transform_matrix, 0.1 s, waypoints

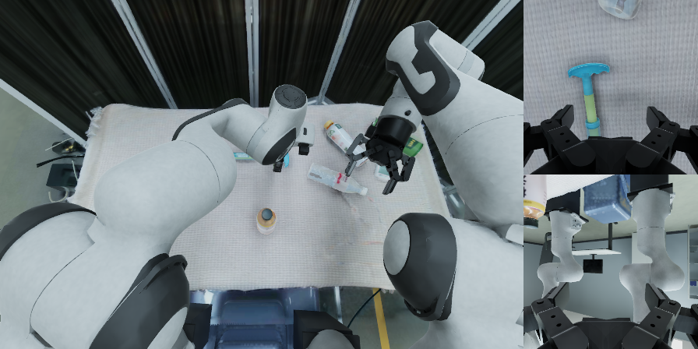R 436 -266 327, -87 42 -27, -43 -90 0, 85. L 594 -62 120, 6 3 -100, -100 4 -6, 85. Camera 238 -31 848, 36 2 -93, 6 -100 0
right matrix: 0.247 -0.435 -0.866 0.436 -0.117 -0.900 0.419 -0.266 -0.962 -0.002 -0.273 0.327; gripper: 0.085
left matrix: -0.036 -0.998 0.057 0.594 -0.999 0.038 0.025 -0.062 -0.027 -0.056 -0.998 0.120; gripper: 0.085

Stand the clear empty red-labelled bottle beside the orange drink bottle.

right matrix: 0.256 -0.427 -0.867 0.369 -0.128 -0.904 0.407 -0.419 -0.958 0.007 -0.286 0.361
left matrix: -0.209 -0.950 0.232 0.552 -0.966 0.237 0.102 -0.228 -0.152 -0.203 -0.967 0.120
